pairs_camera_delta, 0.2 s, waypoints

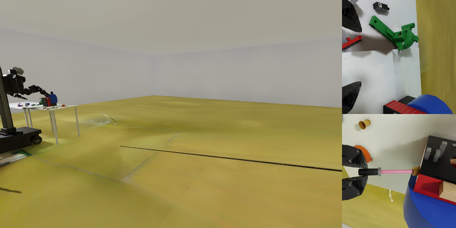R -2479 -354 3277, 39 59 71, 7 -79 61, 14. L -3015 -301 3364, 40 40 83, 87 12 -48, 92. Camera 562, 0 -98 -21

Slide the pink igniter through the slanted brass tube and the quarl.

R: position x=-1 y=+0 z=+1 grip=-14
